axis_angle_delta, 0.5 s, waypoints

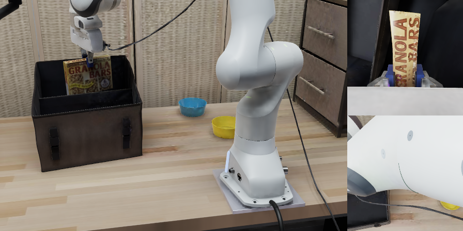R 418 460 266, -1 -1 -100, 92 40 -1, 27. Camera -942 389 639, 91 -15 -40, -17 -99 0

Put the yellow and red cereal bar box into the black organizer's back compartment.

position: 0.0 0.1 -5.2; rotation: 0.34 -0.93 -0.16 0.3; gripper: 2.5
